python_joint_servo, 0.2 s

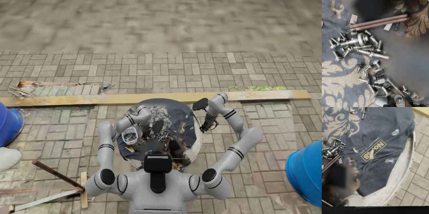R joints 59 58 -112 -78 -89 -106 184, 350 -281 161, 0 0 -100, 50 -86 0, 16. L joints -74 -98 124 61 109 90 -118, 365 82 11, 0 0 -100, -87 50 0, 21. Camera -156 -1 1227, 53 -1 -85, 0 -100 1
right.servo_j([1.037, 1.012, -1.950, -1.365, -1.553, -1.843, 3.213])
right.gripper.move(0.016)
left.servo_j([-1.283, -1.710, 2.167, 1.060, 1.911, 1.576, -2.051])
left.gripper.move(0.021)

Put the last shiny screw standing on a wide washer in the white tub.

left.servo_j([-1.293, -1.720, 2.173, 1.047, 1.916, 1.575, -2.046])
left.gripper.move(0.013)
